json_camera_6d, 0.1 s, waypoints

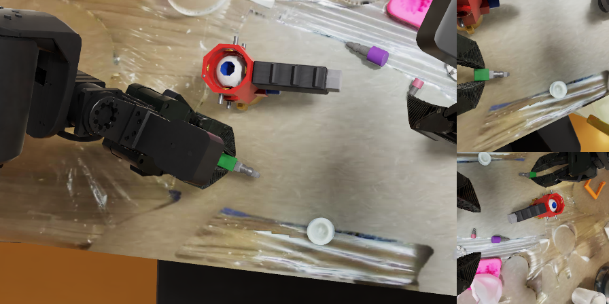R 185 -75 712, -30 -17 94, 42 -91 -3, 55. L -7 9 902, 55 23 80, -42 91 2, 16. Camera 901, -25 -8 -96
{"right": {"position": [0.185, -0.075, 0.712], "rotation": [-0.857, -0.386, -0.342, 0.420, -0.907, -0.031], "gripper": 0.055}, "left": {"position": [-0.007, 0.009, 0.902], "rotation": [0.723, 0.352, -0.594, -0.422, 0.906, 0.023], "gripper": 0.016}}

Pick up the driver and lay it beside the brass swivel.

{"right": {"position": [0.184, -0.074, 0.712], "rotation": [-0.854, -0.386, -0.349, 0.422, -0.906, -0.028], "gripper": 0.055}, "left": {"position": [0.002, 0.009, 0.904], "rotation": [0.725, 0.349, -0.594, -0.416, 0.909, 0.025], "gripper": 0.000}}
